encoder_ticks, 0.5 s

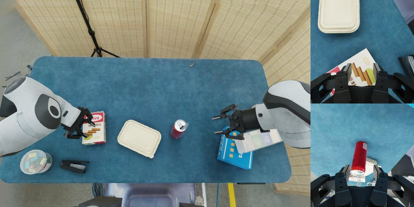R joints 21 -6 -37 -143 40 117 -7, 419 -233 200, -2 66 -75, -98 -15 -10, 46. L joints 3 -6 14 -151 -21 132 96, 370 307 128, -11 -33 -94, -94 33 -1, 41. Camera 209 17 840, 40 1 -92, 9 -100 2
2290,1979,1624,425,2509,3377,1971,46,2081,1984,2206,331,1814,3548,3145,41

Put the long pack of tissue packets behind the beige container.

2246,2026,1589,463,2427,3377,1907,45,2074,1983,2210,331,1815,3547,3145,42
